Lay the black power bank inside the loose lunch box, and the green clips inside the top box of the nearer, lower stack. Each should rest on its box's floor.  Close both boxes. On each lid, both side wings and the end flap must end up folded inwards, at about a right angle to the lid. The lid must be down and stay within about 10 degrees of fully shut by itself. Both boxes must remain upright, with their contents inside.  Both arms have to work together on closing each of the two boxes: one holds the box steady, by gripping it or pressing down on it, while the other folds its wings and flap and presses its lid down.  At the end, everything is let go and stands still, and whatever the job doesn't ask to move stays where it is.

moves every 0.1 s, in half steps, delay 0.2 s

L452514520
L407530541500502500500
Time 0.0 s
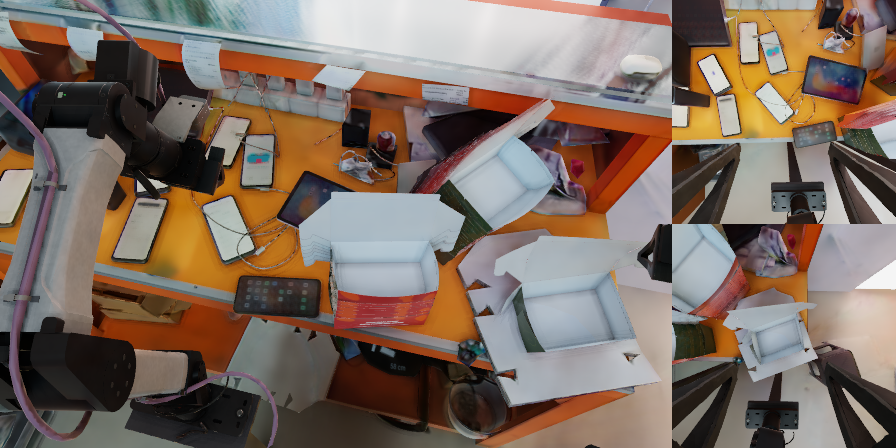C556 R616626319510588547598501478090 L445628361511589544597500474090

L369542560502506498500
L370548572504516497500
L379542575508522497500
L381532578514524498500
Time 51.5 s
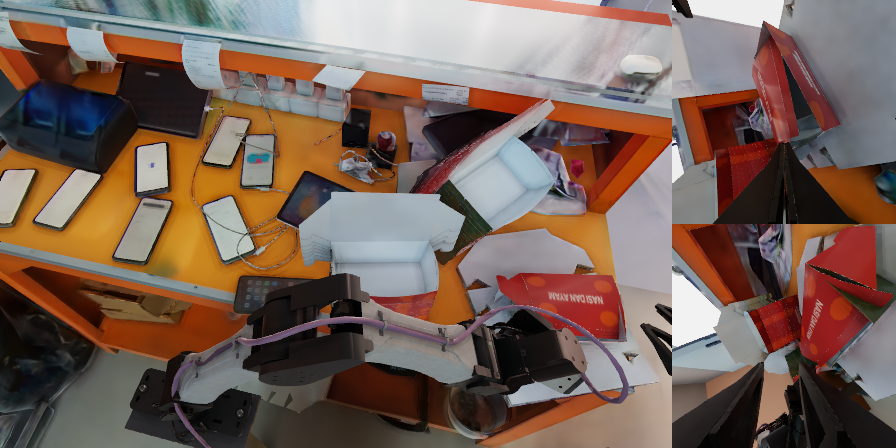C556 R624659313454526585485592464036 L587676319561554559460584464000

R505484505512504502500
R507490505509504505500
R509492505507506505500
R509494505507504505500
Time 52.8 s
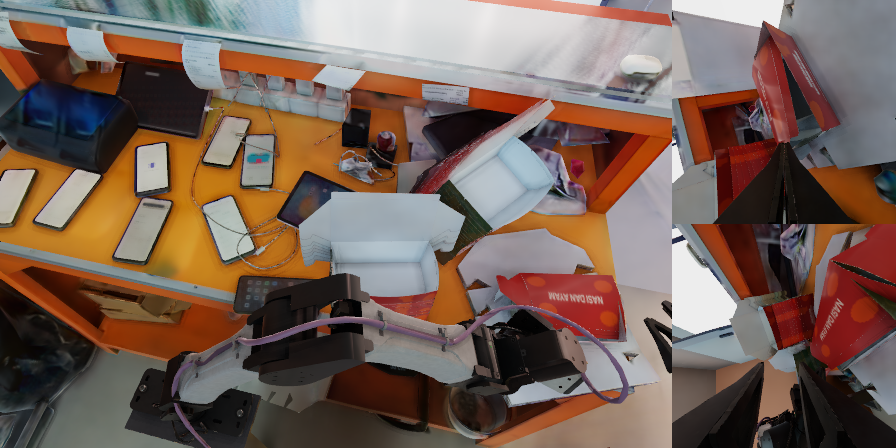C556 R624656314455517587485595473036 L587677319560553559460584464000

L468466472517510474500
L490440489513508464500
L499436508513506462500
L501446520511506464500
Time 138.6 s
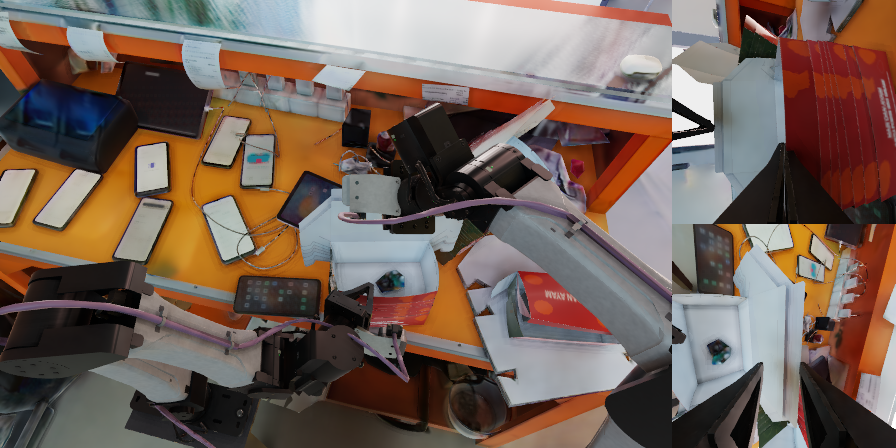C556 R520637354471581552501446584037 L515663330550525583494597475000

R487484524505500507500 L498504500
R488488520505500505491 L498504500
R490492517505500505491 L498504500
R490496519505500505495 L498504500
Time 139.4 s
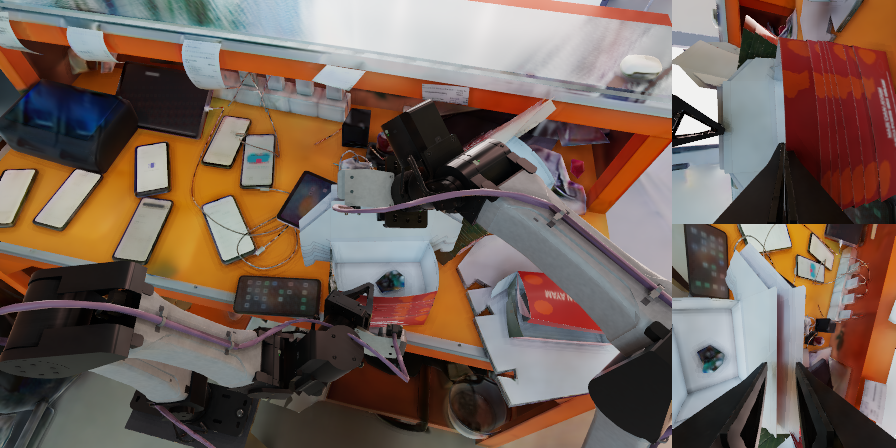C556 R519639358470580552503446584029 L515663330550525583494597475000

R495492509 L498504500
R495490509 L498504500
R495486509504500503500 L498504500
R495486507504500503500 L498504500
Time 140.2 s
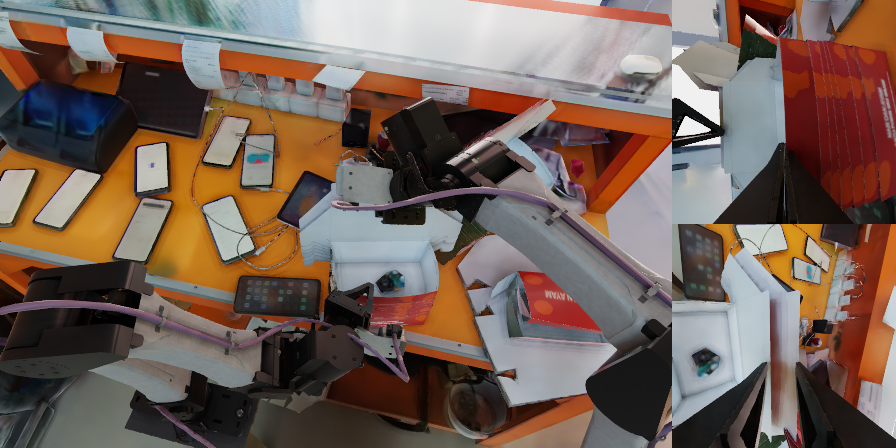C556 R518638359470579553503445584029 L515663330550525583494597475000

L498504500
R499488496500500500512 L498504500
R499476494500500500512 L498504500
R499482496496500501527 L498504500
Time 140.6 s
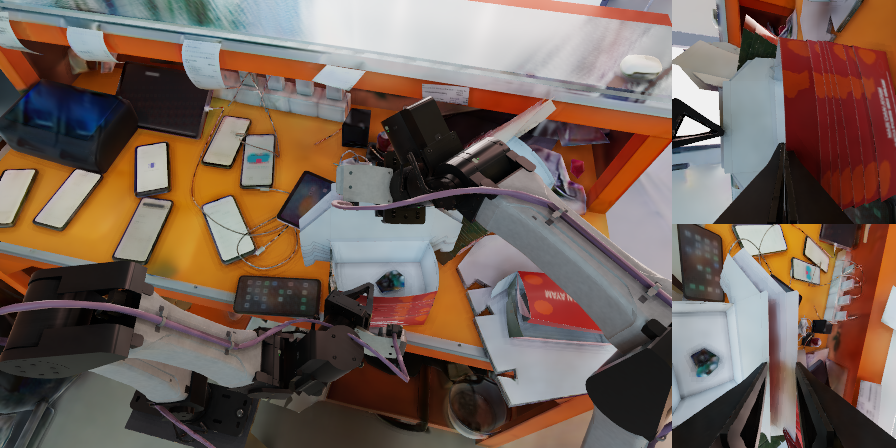C556 R518638360469579553503445583033 L515663330550525583494597475000

R499504496490498497521 L498504500
R501526494483498494511 L498504500
R505536493479498493507 L498504498
R507532493479500495507 L498504498
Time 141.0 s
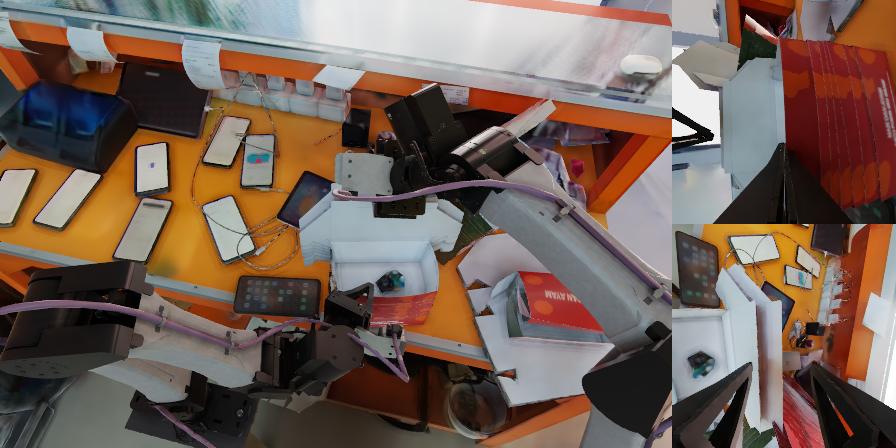C556 R517634361467578554504444583060 L515663330550525583494597475000

R509520489483500496500 L498504500
R508514487488500498500 L498504500
R506514485490500497500 L498504500
R504514487492500497500 L498504500
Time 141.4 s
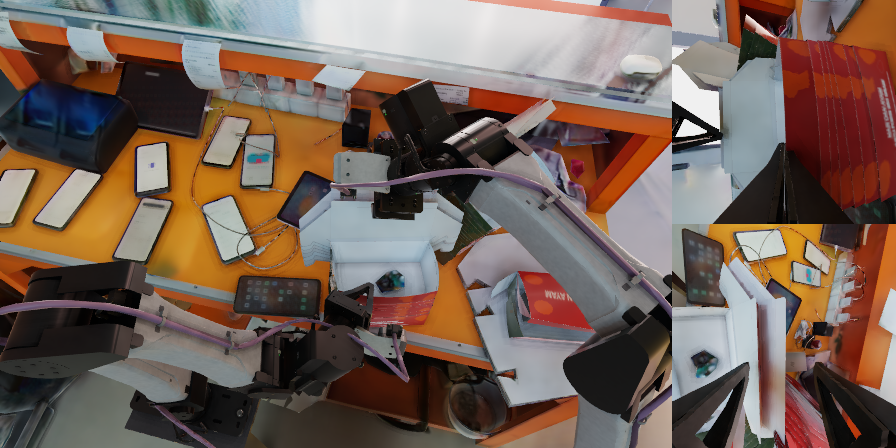C556 R517636362468581549503449586066 L515663330550525583494597475000

R505512489494500497500 L498504500
R505510491494500497500 L498504500
R503510494494500497500 L498504498
R503508496 L498504500
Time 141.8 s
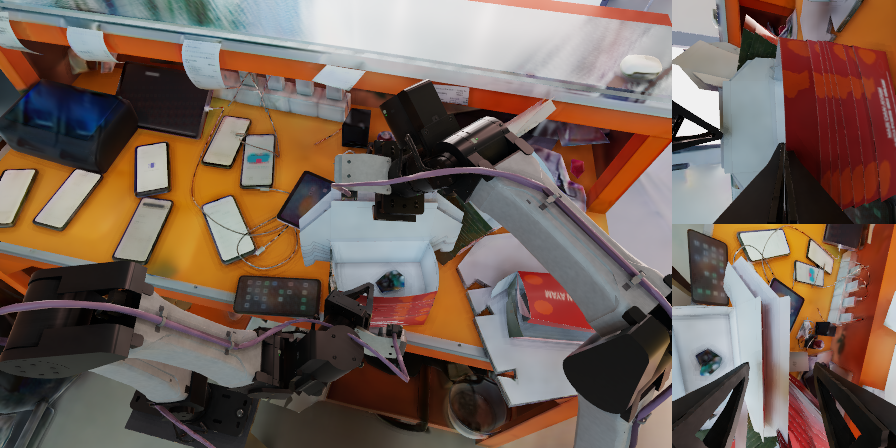C556 R517637361468582547502451587066 L515663330550525583494597475000

R502506498 L498504500
L498504500
L498504498
L498504500
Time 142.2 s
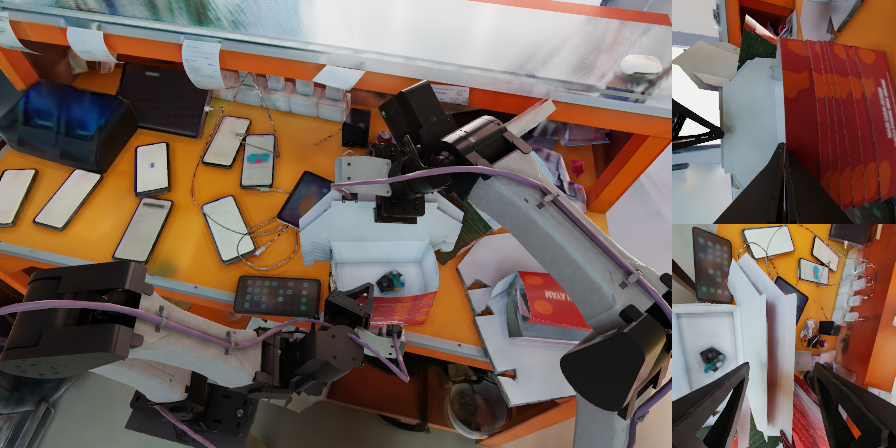C556 R518638360469584546502453588066 L515663330550525583494597475000

L498504500
R501514506 L498504500
R501528510498502500500 L498504500
R501528508 L498504500
R499522506 L498504500
R496514482 L498504500
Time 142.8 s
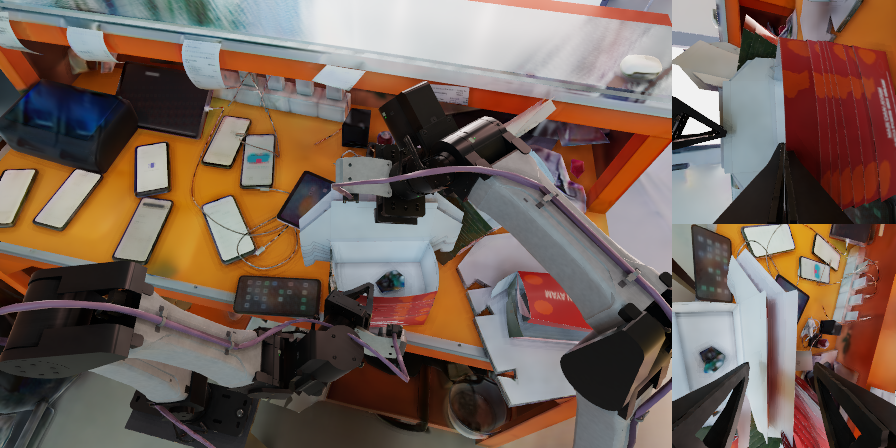C556 R518640361470584545502454589066 L515663330550525583494597475000

R496514466 L498504500
R497508460 L498504500
R495474462509500507500 L498504498
R492450467515500510500 L498504500
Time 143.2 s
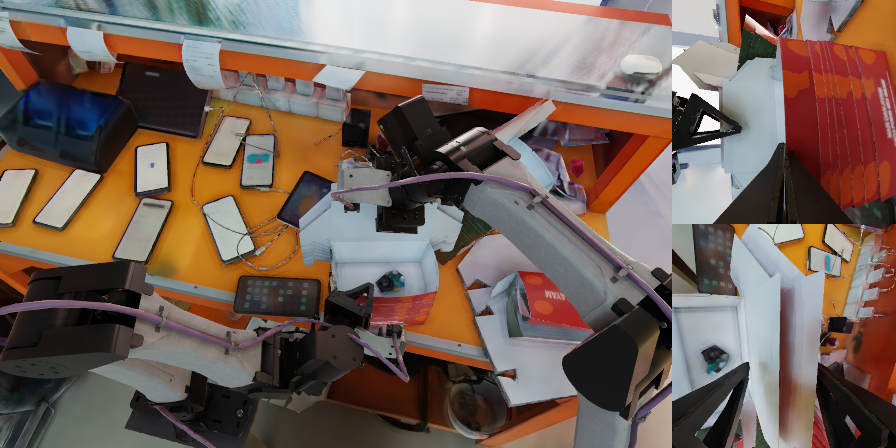C556 R520648358473587540502459591066 L515663330550525583494597475000

R494454473515500508500 L498504500
R497456490519500506478 L498504500
R499462506523502503478 L498504498
R500460516523502503466 L498504500
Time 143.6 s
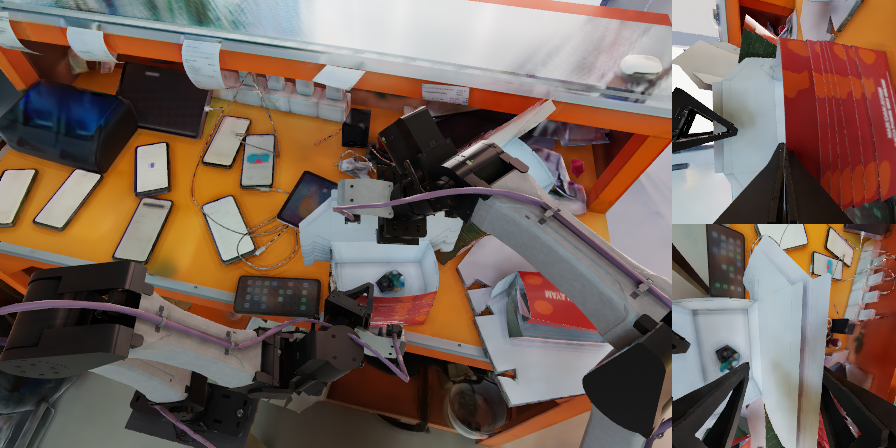C556 R518644354469585543502455589057 L515663330550525583494597475000

R500456518524500501477 L498504500
R500456512520500501488 L498504500
R501460508518500502500 L498504500
R501462504514500502500 L498504500
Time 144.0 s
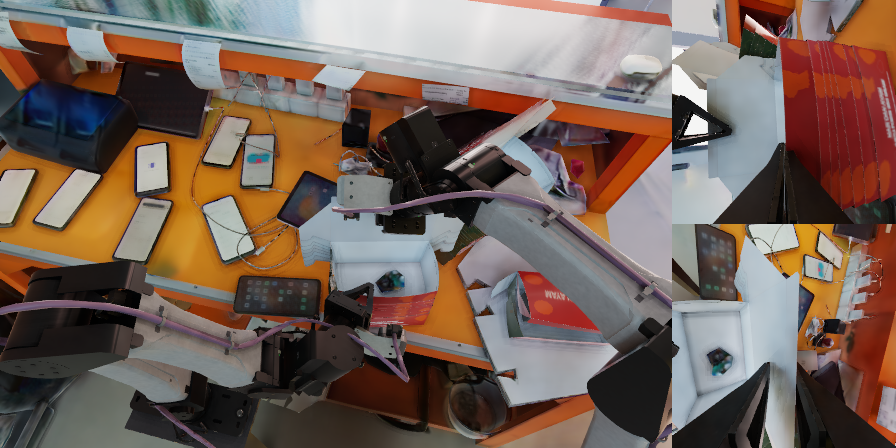C556 R518643357470582548503451587023 L515663330550525583494597475000

R500464502514498502500 L498504500
R500464502514498502500 L498504500
R502464502514498502500 L498504500
R502468500512500502500 L498504500
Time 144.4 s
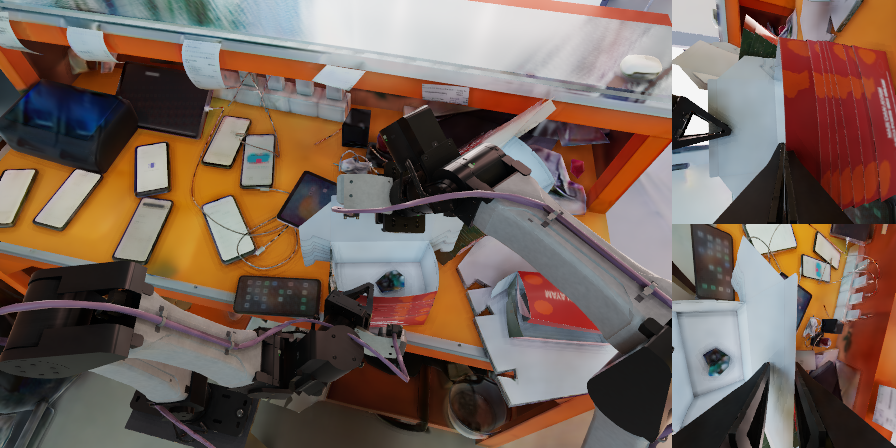C556 R518642357469582549503449586023 L515663330550525583494597475000

R502480498508500501500 L498504498
R499498496 L498504500
R497512496 L498504500
R500514498 L498504500
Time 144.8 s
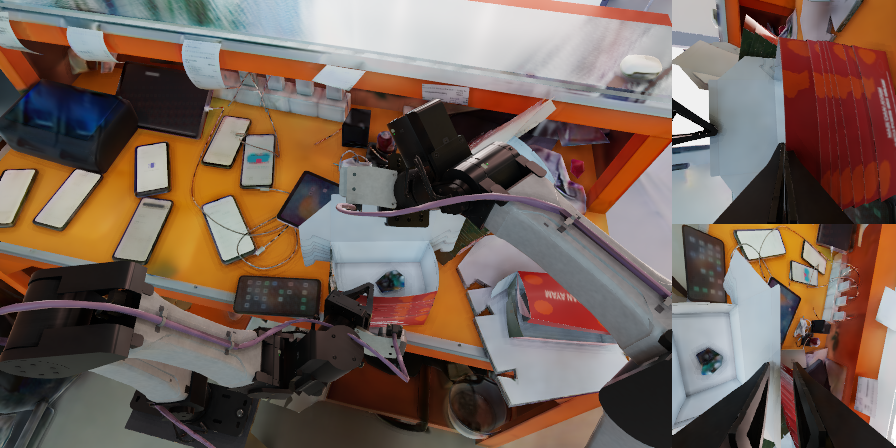C556 R519636357468577555504444582023 L515663330550525583494597475000

R500508500 L498504498
R500506500 L498504500
R500506500 L498504500
R500506500 L498504500
R500506500 L498504498
R500506500 L498504500
R500506500 L498504500
R500506500 L498504500
R500506500 L498504500
R500506500 L498504500
R500506500 L498504500
R500506500 L498504500
R500506500 L498504500
R500504500 L498504498
R500502498500500500495 L498504498
R499500494502500500495 L498504500
R499500492508500499491 L498504500
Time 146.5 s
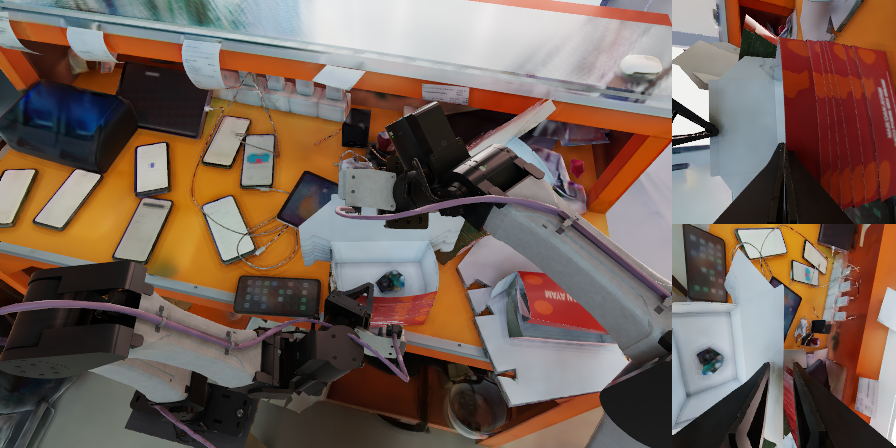C556 R519637357468578554504444583021 L515663330550525583494597475000

R497496492516500500493 L498504500
R497482492543500502500 L498504500
R497470492567500503500 L498504500
R497470496585500501500 L498504500
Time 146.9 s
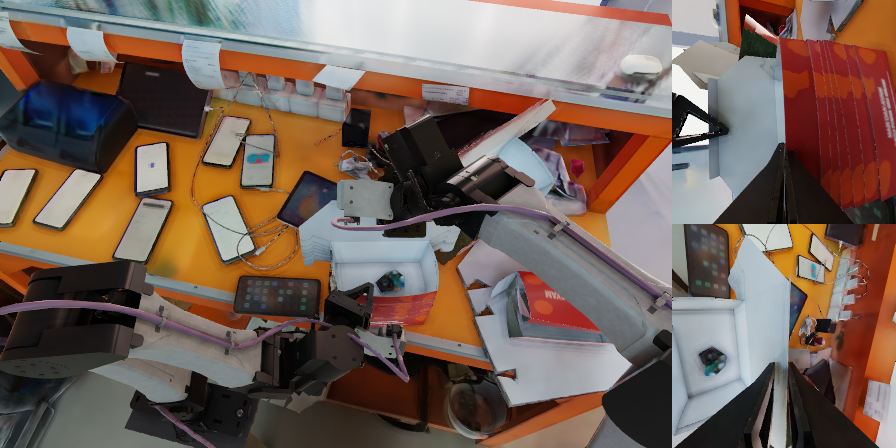C556 R519642355470577556502441581013 L515663330550525583494597475000

R497470510593502500500 L500504498
R499470522597504499500 L500504498
R500468528599506499500 L500504498
R504468528601508501500 L500504500
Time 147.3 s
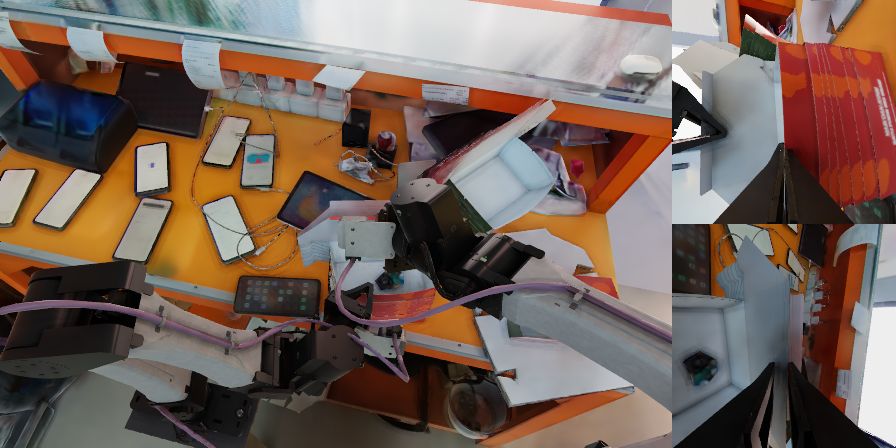C556 R517642349466550580499415553014 L515663330549525583494597475000

R508466527601510503500 L500506498
R512462527577512504500 L501510496
R516458526551512505507 L505514491497506504500
R519446520533512506500 L507506491496506503500
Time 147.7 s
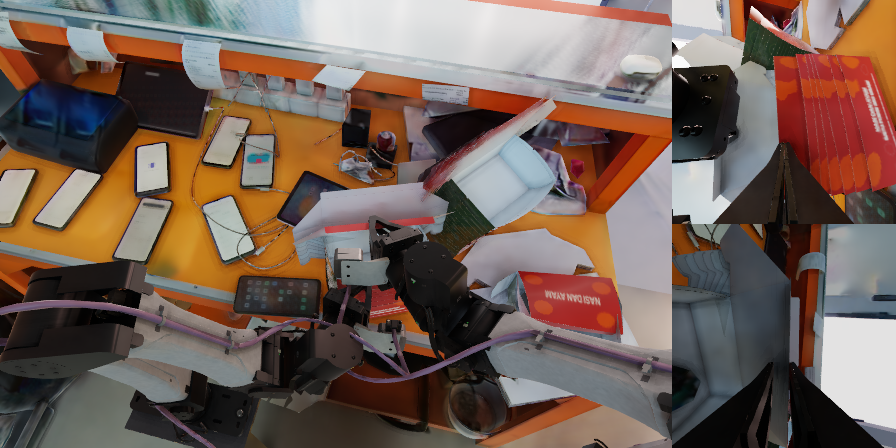C556 R515645350464515592497401515015 L514663331547524585494597476000

R520436515524510511500 L518474496498504486500
R520444513519510510500 L520464497499502480500
R518454512515510510500 L518460500501500480500
R513462508511508509500 L514462502502498482500
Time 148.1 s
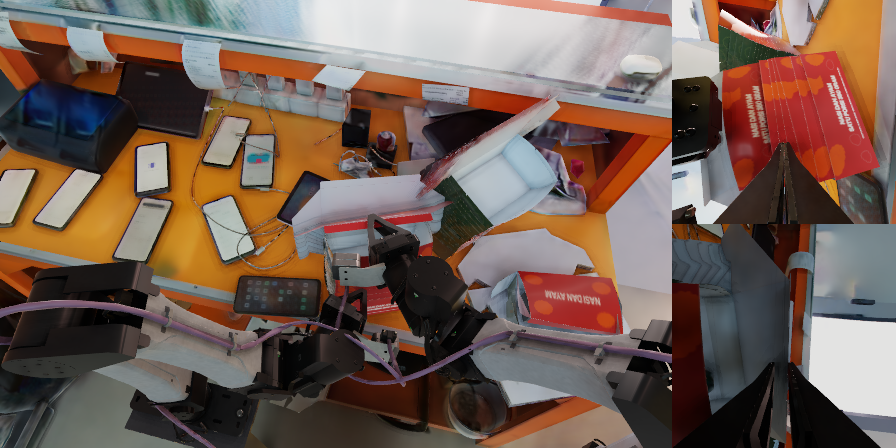C556 R516644351466507594496400506014 L513669330548531582484595474000

R511470507507506507500 L512468502502498486500
R506478503505502505500 L506480503501498492500
R504482503504502503500 L500494502
R502482502 L496500503
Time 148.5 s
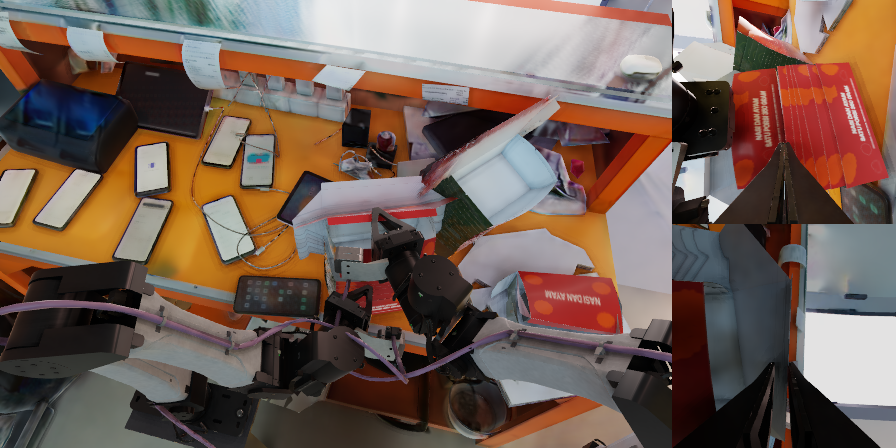C556 R517641352468503595498400503014 L516664329550527582492596474000

R500486502 L496502503
R500488500 L496502503
R500488500 L496502503
R498488500 L496502503
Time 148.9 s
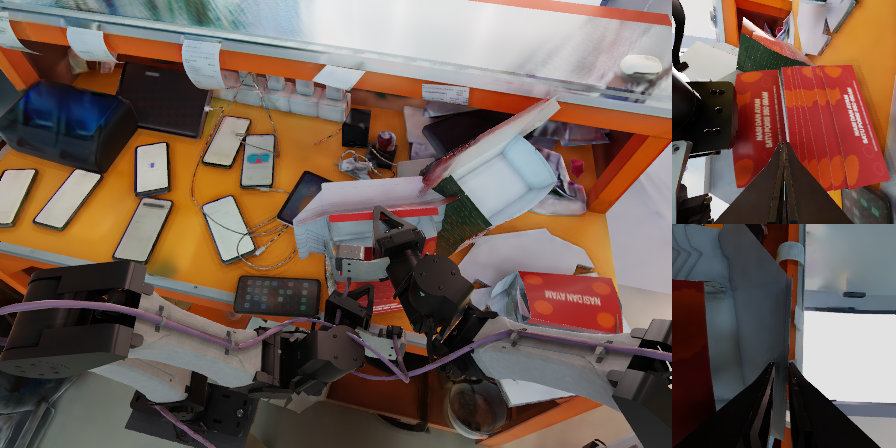C556 R518640352469502595499400502014 L516664329550526582492596474000

R498490500
R498492500
R498496498
R496498499
R496502499
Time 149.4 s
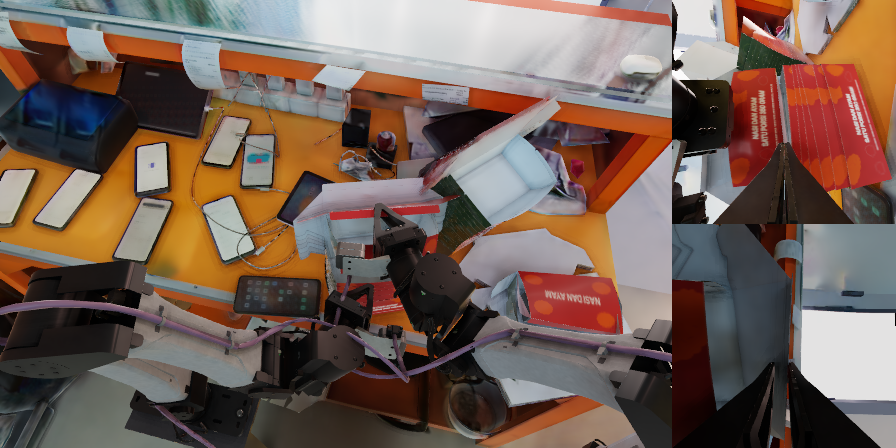C556 R518639352470501595499400501014 L515664330550526583492596474000

R496504499
R496504499
R496504499
R496506499
R496506499
R498506498
R496504499
R496506499 L492498487
R498504498 L484492474
R499504490 L477488465
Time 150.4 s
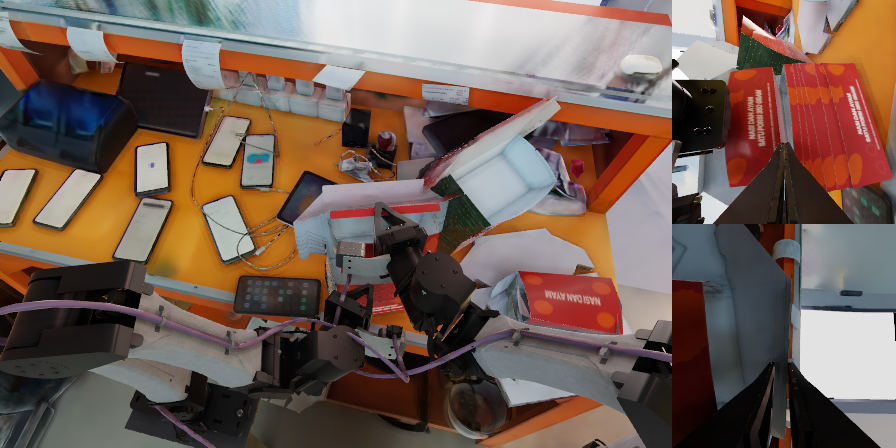C556 R518638352470500595500400500014 L515664330550527583492596474000

R499502480 L473490461
R499502474 L467498466
R502504471498498500500 L468504472501496506500
R505514473 L473504479501494506500
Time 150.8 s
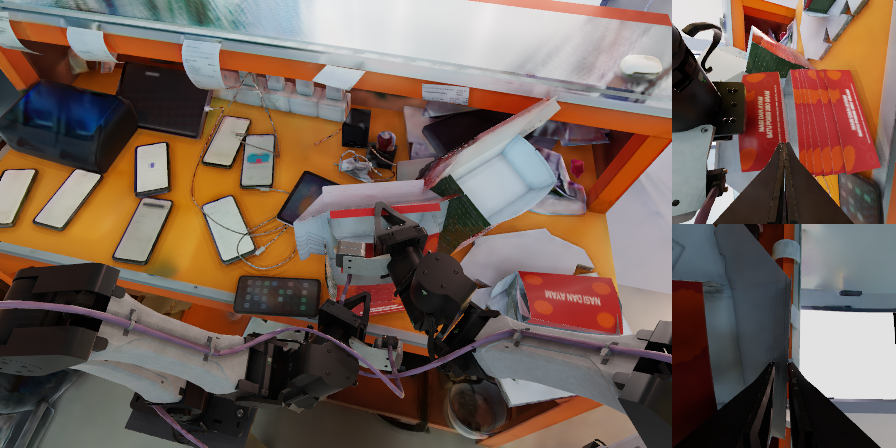C556 R518637352469499595501400499013 L513660323552525581494596474000

R506524473496500497500 L481504490503494504500
R505524473495500495500 L488504498503496504500
R505522473496500497500 L494500501
R506522473496502497500
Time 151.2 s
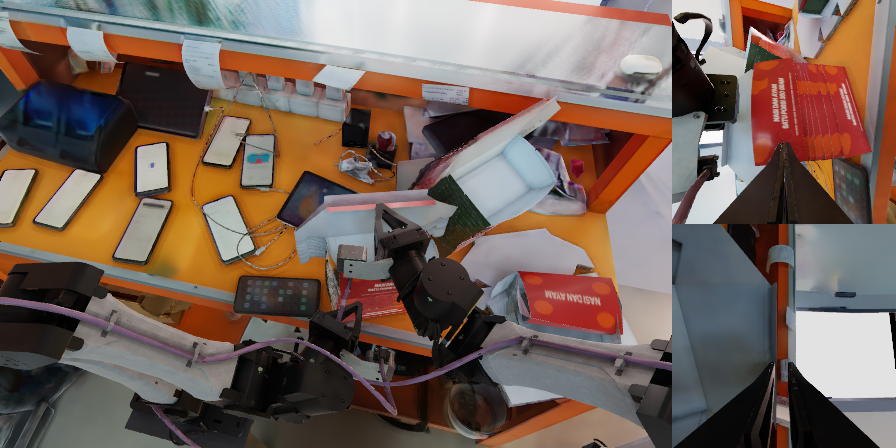C556 R518635349468498595501400499013 L510661320551526582492596474000

R507524475493502495500
R506526473493502495500
R507526479493502495500
R508534485493502493500
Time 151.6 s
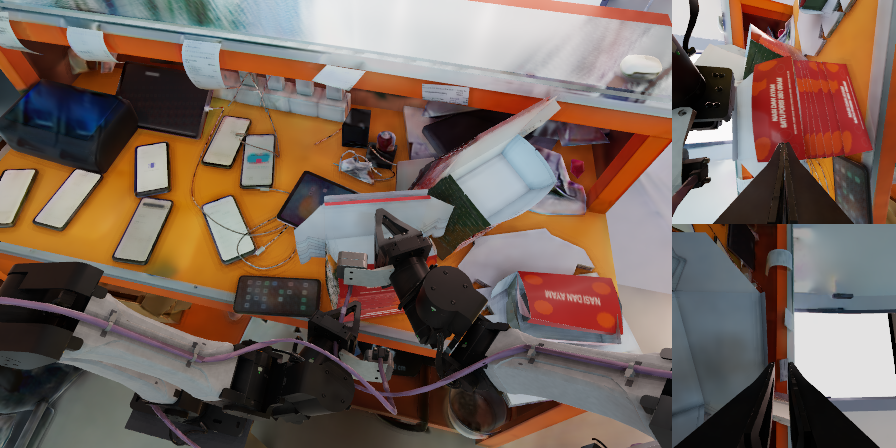C556 R517634346467497594503400498013 L509661320550525583492596475000

R507538491493502493500
R507538491493502493500
R505534493493502493500
R505534493493502493500
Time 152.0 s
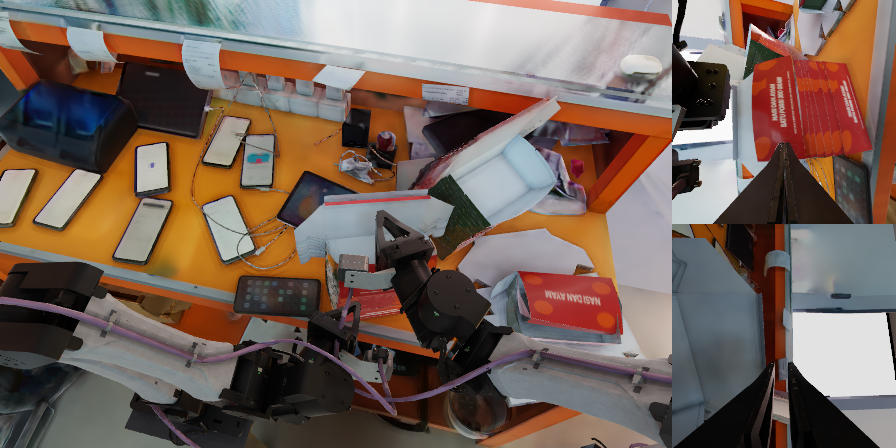C556 R518634345467497594503400498013 L509661320550525583492597475000

R503528494493502495500
R501520496496502497500
R502514498
R500510500
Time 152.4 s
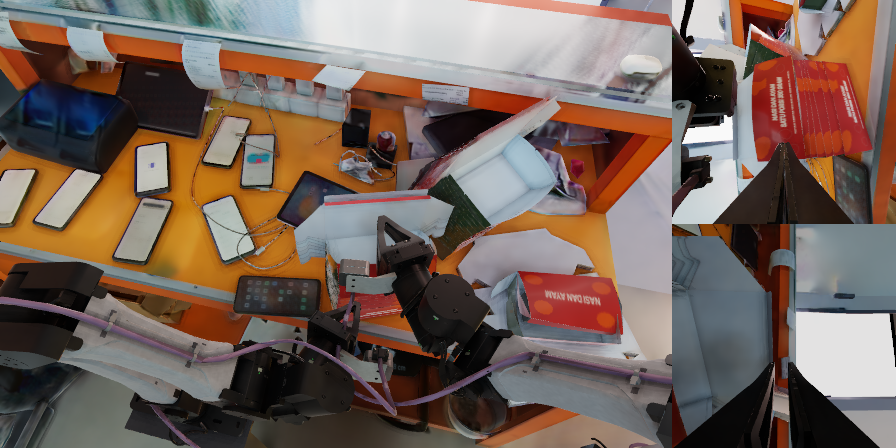C556 R518636344468499595501400499013 L509661320550525583492597475000

R500508500
R498506500
R498506500
R498504500
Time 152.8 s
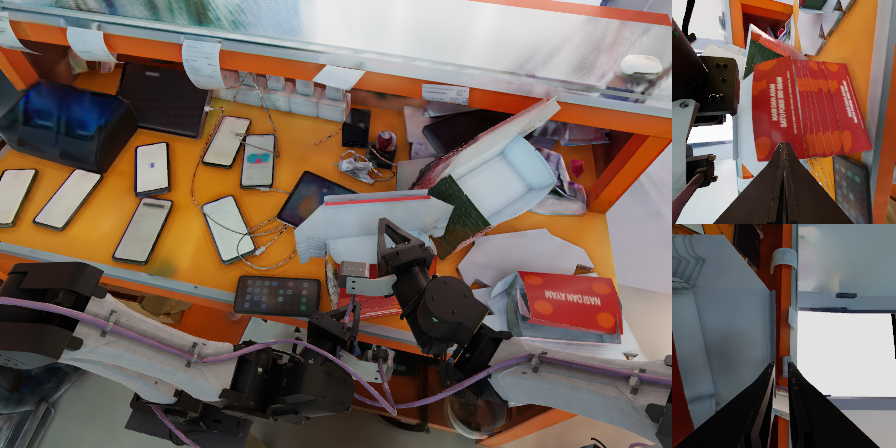C556 R519637344468500595500400500013 L509661320550525583492597475000

R498504500
R498504500
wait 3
R501508496473498497514
R505514491449498495500
R506508485431498495500
R508496481423498498493
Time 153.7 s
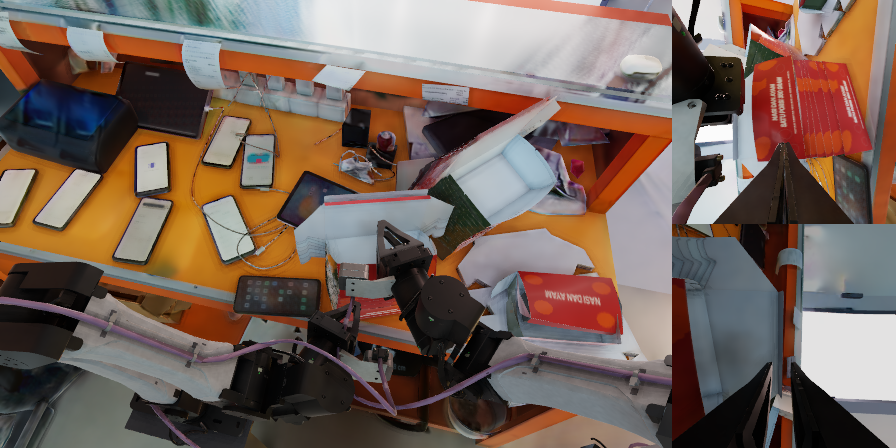C556 R519641343469511594497401511026 L509661320550525583492597475000

R511520474412496493500
R520550467404496489500
R525562462401496485507
R522568457401496485507
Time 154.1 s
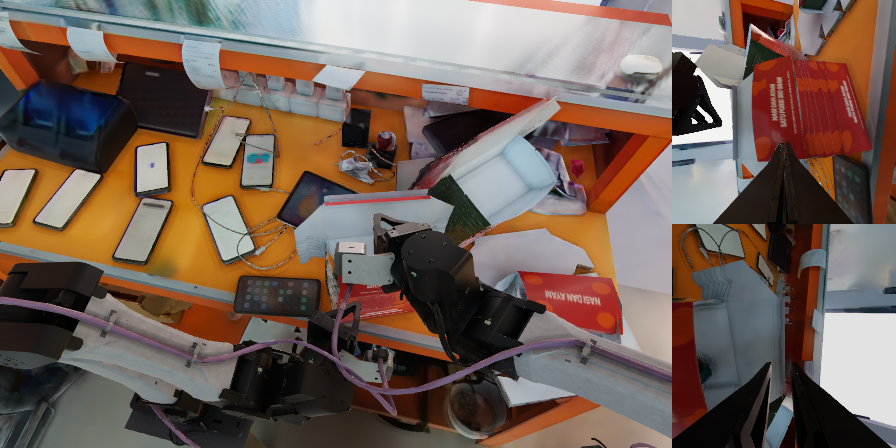C556 R517635343467540585499410543020 L509661320550525583492597475000

R522568453403494485508
R523558448408494488500
R523544446416496491506
R521534447420496492500
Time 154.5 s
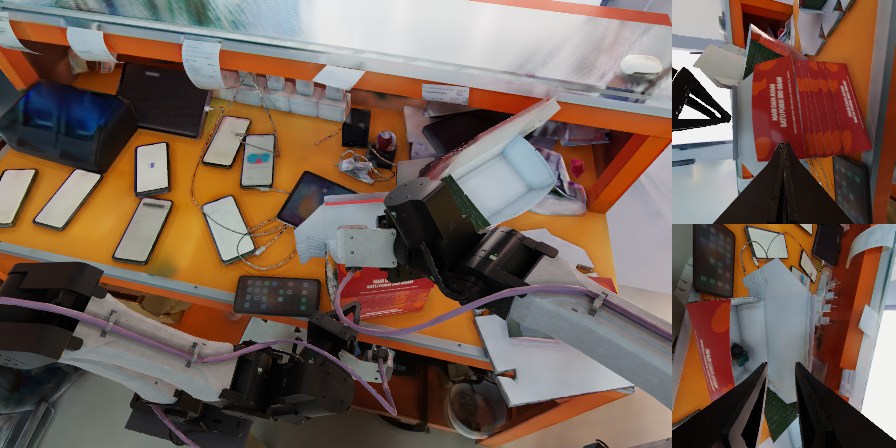C556 R519641342471574561494435576030 L509661320550525583492597475000

R518544441404496493500
R518554437384494491500
R520558439404496493500
R521558433431496495500
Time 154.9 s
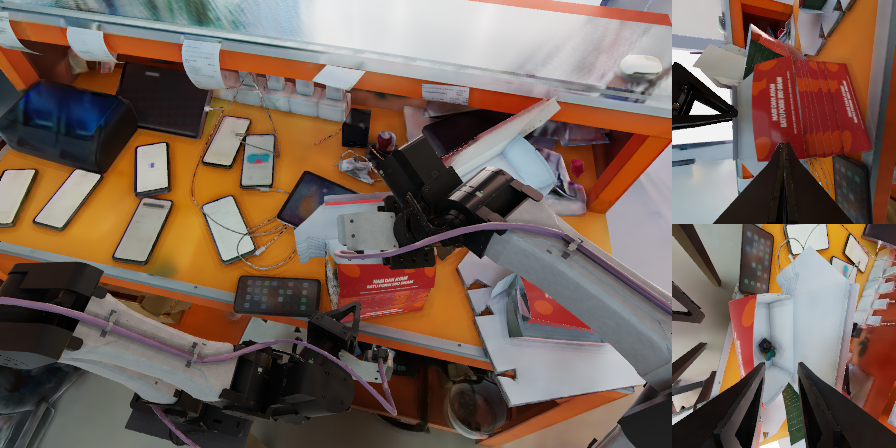C556 R519646341473592529493468595033 L509661320550525583492597475000

R523542426457494498500
R511528446474494501500
R507520459480494503500
R506518467482494500500
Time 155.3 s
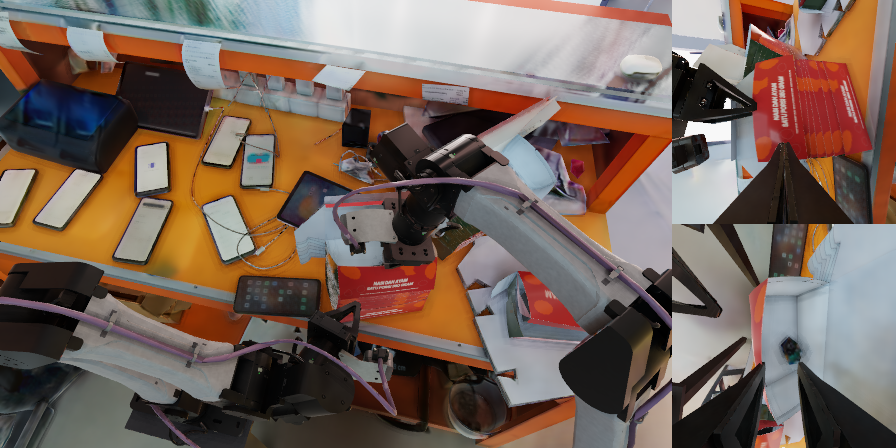C556 R522654338476597508494491599033 L509661320550525583492597475000

R506518469482496500500
R504518469482496500500
R506518469482496500500
R506518469482496498500
R506518469482494498500
R506518469482494498500
R505512477488496500500
R502506486492498499500
R501500492496500501500
R502496498500500500500
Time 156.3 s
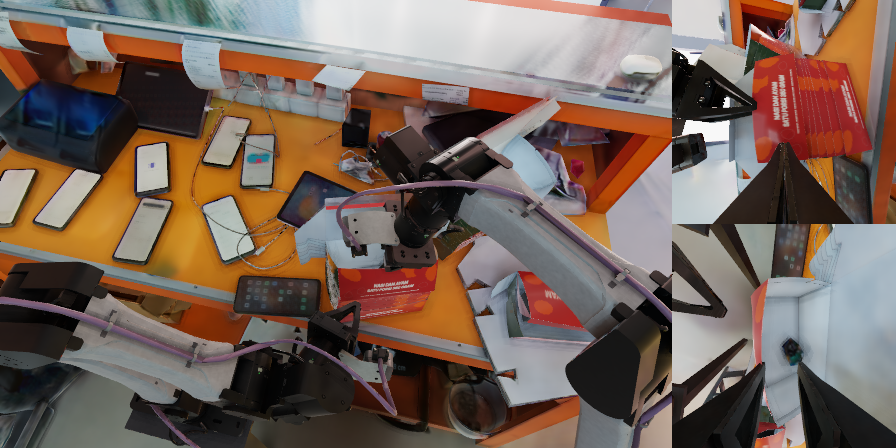C556 R521654338474596508494490599033 L509661320550525583492597475000

R501486496498500498509
R503478496498500498509
R504478485492498499513
R505484477484496498509
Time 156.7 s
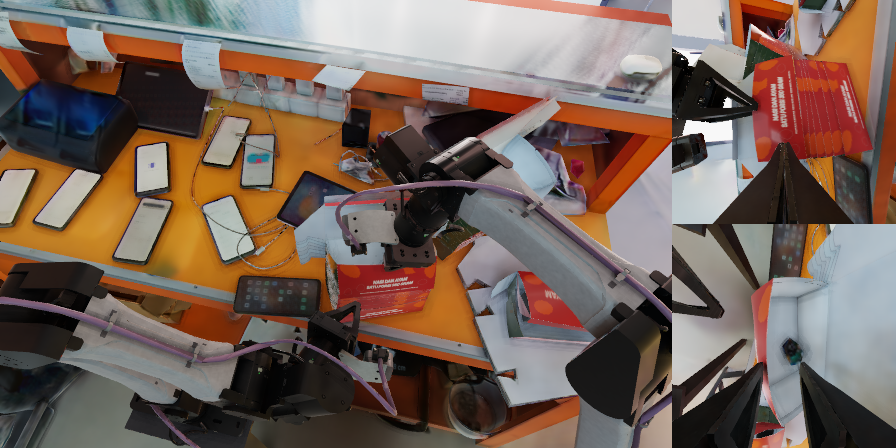C556 R521653339475596509495489599041 L509661320550525583492597475000

R508494467477494497505
R507498463473494497500
R509498459472494500500
R509496460474494501500
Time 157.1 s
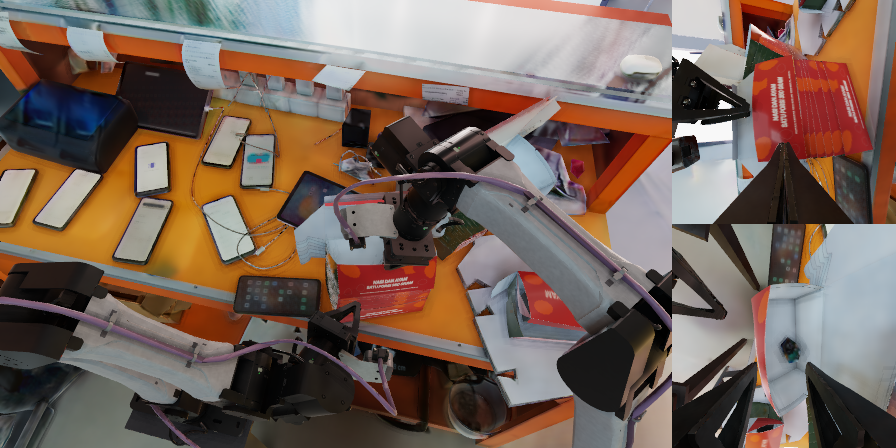C556 R521651338476597506494492600050 L509661320550525583492597475000

R506494467480494501500
R504494471484494502500
R503494479488494502500
R502494482488494504500
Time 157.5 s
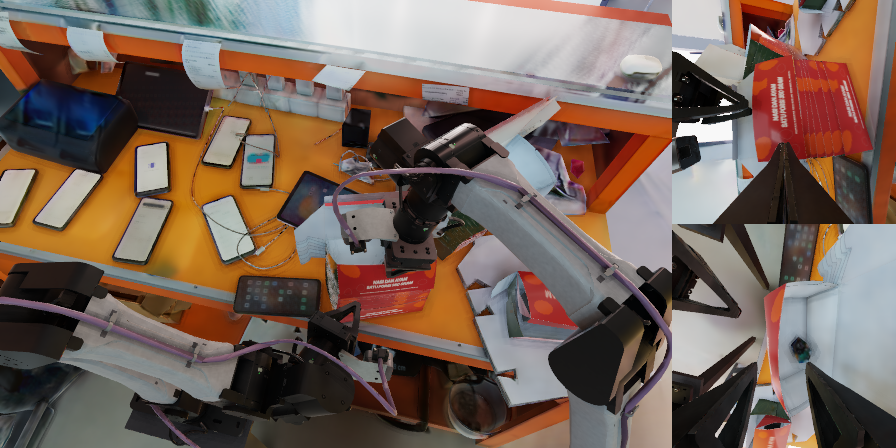C556 R522651335477597500494499600050 L509661320550525583492597475000

R502494482490494503500
R502494484490494503500
R502496486492496503500
R503496492494498503500
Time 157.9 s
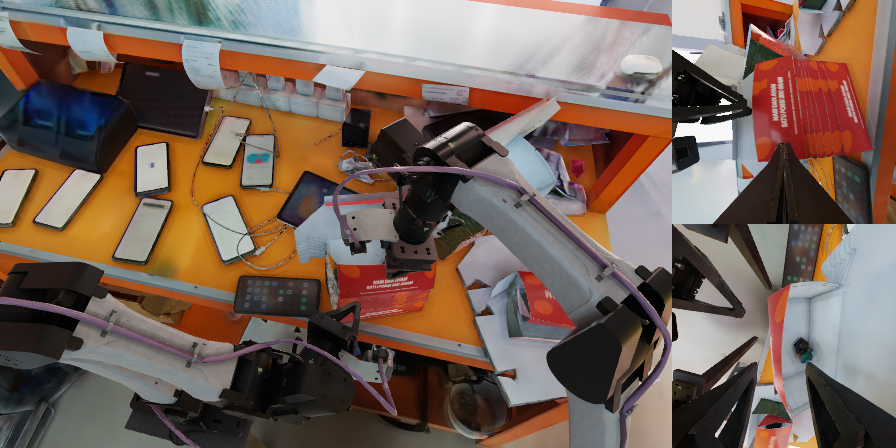C556 R522651334476597497492501600050 L509661320550525583492597475000

R503498496
hold
hold
hold
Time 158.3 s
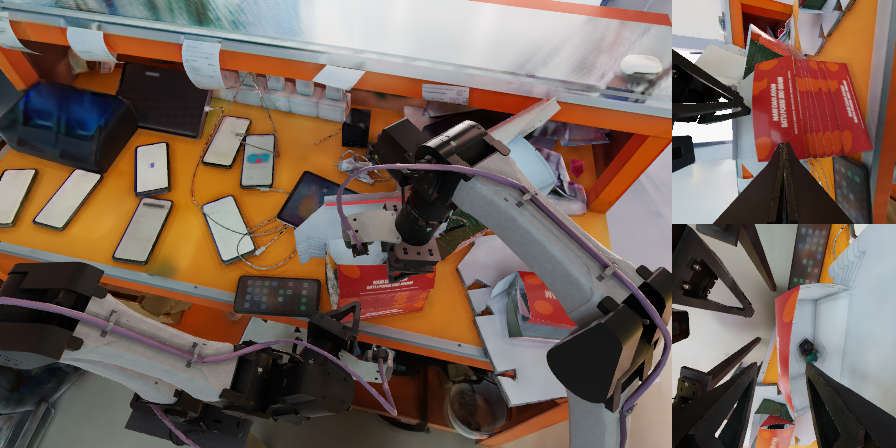C556 R522651332475597494491504600050 L509661320550525583492597475000

hold
R499504506
R498506512
R498510516
R498516514
R499518508
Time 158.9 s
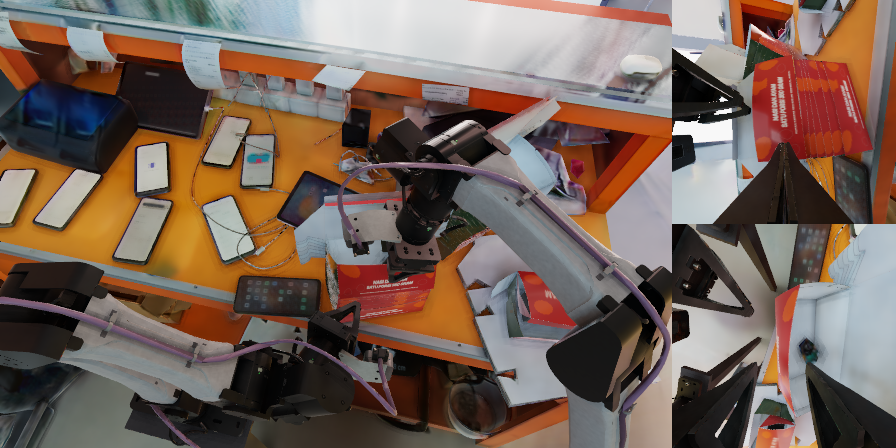C556 R522651333475597494492504600050 L509661320550525583492597475000

R497520504
R498522502
R498522500
R498518502
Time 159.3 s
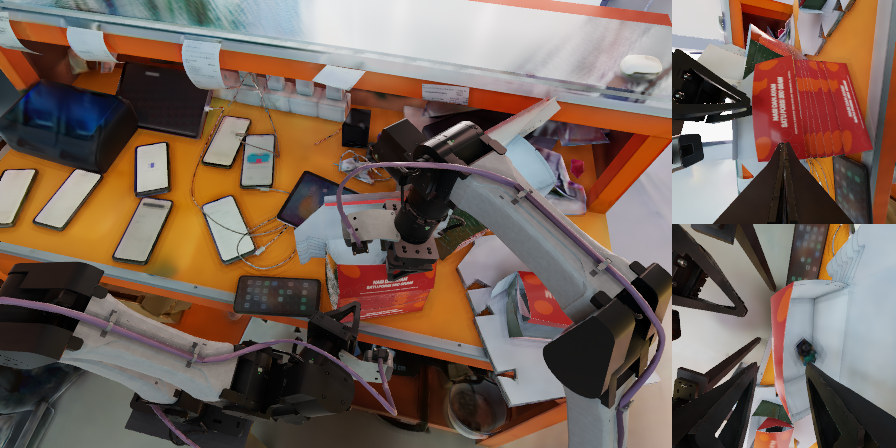C556 R522654334476597493492505600050 L509661320550525583492597475000

R498518502
R498510502
R498508502
R498506500506498503500
